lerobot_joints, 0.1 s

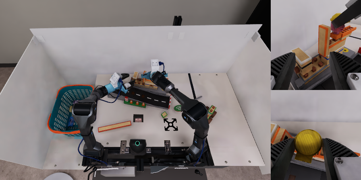R joints 34 108 -96 -33 48 49, 480 -67 193, 72 2 -70, 3 -100 1, 46. L joints -2 107 -58 68 -55 -42, 462 87 167, 60 -78 -17, -80 -61 -1, 56. Camera -196 35 1006, 56 2 -83, 0 -100 -2
{"right_j1.pos": 34.2, "right_j2.pos": 107.6, "right_j3.pos": -96.1, "right_j4.pos": -33.1, "right_j5.pos": 47.6, "right_j6.pos": 48.6, "right_grip.pos": 49, "left_j1.pos": -2.4, "left_j2.pos": 107.5, "left_j3.pos": -58.4, "left_j4.pos": 68.4, "left_j5.pos": -55.5, "left_j6.pos": -41.8, "left_grip.pos": 60}

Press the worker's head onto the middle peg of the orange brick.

{"right_j1.pos": 34.2, "right_j2.pos": 107.6, "right_j3.pos": -95.9, "right_j4.pos": -33.2, "right_j5.pos": 47.4, "right_j6.pos": 48.7, "right_grip.pos": 1, "left_j1.pos": -2.4, "left_j2.pos": 107.5, "left_j3.pos": -58.4, "left_j4.pos": 68.4, "left_j5.pos": -55.5, "left_j6.pos": -41.8, "left_grip.pos": 61}
